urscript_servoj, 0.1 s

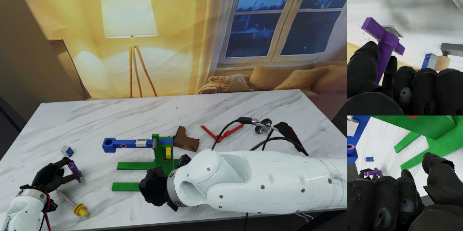R joints -30 -50 0 -123 -100 -38 17, 340 41 186, 49 -6 -87, 8 -99 12, 27, tips 14 -126 203, 26 -148 199, -1 -111 118, 8 -116 107, 22 -114 97. L joints 104 -68 -105 -83 49 -16 1, 453 368 63, 47 -71 -52, 83 56 -2, 19, tips -10 141 196, -1 158 187, -10 125 107, -2 127 93, 8 125 80. Camera 77 -4 704, 72 -1 -70, -4 -100 -2
servoj([-0.5208, -0.8676, 0.0073, -2.1488, -1.7425, -0.6578, 0.2992]) # right
rq_move(179) # right
set_thumb([0.014, -0.126, 0.203]) # right
set_index([0.026, -0.148, 0.199]) # right
set_middle([-0.001, -0.111, 0.118]) # right
set_ring([0.008, -0.116, 0.107]) # right
set_little([0.022, -0.114, 0.097]) # right
servoj([1.8223, -1.1938, -1.8400, -1.4554, 0.8630, -0.2734, 0.0125]) # left
rq_move(201) # left
set_thumb([-0.010, 0.141, 0.196]) # left
set_index([-0.001, 0.158, 0.187]) # left
set_middle([-0.010, 0.125, 0.107]) # left
set_ring([-0.002, 0.127, 0.093]) # left
set_little([0.008, 0.125, 0.080]) # left

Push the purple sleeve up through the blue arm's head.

rq_move(175) # right
set_index([0.026, -0.147, 0.199]) # right
servoj([1.8057, -1.2045, -1.8320, -1.4403, 0.8582, -0.2767, 0.0209]) # left
rq_move(255) # left
set_index([-0.002, 0.159, 0.188]) # left
